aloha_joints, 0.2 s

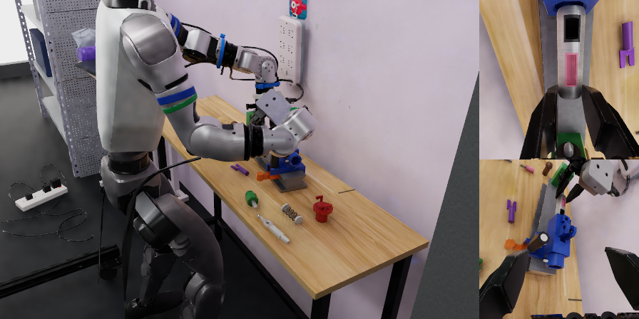R joints -27 -13 -21 24 -26 -42 87, 294 -72 168, 22 84 -50, 82 12 56, 78. L joints -61 22 -47 52 16 14 -67, 328 110 86, 1 -24 -97, -100 -1 -1, 22. Camera -87 -875 585, 28 83 -48, 95 -32 0
[-1.070, 0.389, -0.823, 0.909, 0.274, 0.242, -1.176, 0.27, -0.477, -0.233, -0.363, 0.416, -0.449, -0.726, 1.522, 0.98]

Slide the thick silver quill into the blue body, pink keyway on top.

[-1.073, 0.376, -0.825, 0.903, 0.277, 0.260, -1.171, 0.21, -0.477, -0.233, -0.363, 0.416, -0.449, -0.726, 1.522, 0.99]
